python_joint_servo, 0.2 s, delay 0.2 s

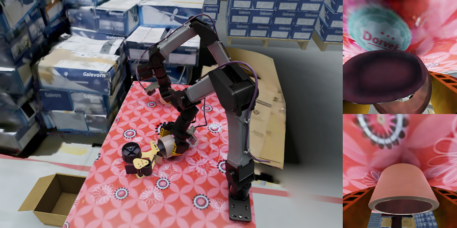R joints 15 123 88 -69 1 -4, 328 -221 26, -23 -8 -97, 34 -94 0, 93. L joints -49 104 59 -44 -34 96, 268 144 43, 43 37 -83, -59 80 5, 85. Camera 156 837 788, 11 -76 -64, -99 -14 0
right.servo_j([0.267, 2.148, 1.534, -1.205, 0.012, -0.075])
right.gripper.move(0.093)
left.servo_j([-0.860, 1.821, 1.028, -0.776, -0.596, 1.668])
left.gripper.move(0.085)

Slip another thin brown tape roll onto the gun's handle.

right.servo_j([0.261, 2.067, 1.464, -1.148, 0.012, -0.081])
left.servo_j([-0.854, 1.814, 1.011, -0.696, -0.589, 1.680])
left.gripper.move(0.074)
